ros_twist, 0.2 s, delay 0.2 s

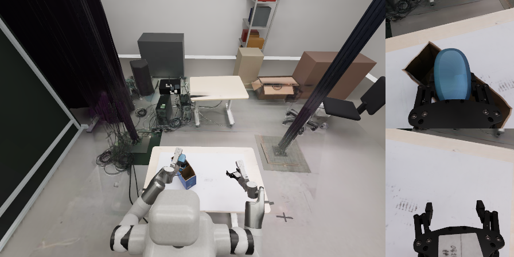R 463 -326 192, 79 23 -58, 29 -96 1, 70. L 509 49 240, 77 -22 -60, -26 -96 1, 51. Camera -107 -44 1249, 68 1 -73, 3 -100 1

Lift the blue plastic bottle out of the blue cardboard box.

right_twist: {linear: {x: 0.000, y: 0.000, z: 0.000}, angular: {x: 0.00, y: 0.00, z: 0.00}}
right_gripper: {position: 0.070}
left_twist: {linear: {x: 0.003, y: -0.002, z: 0.140}, angular: {x: -0.02, y: 0.01, z: -0.24}}
left_gripper: {position: 0.010}
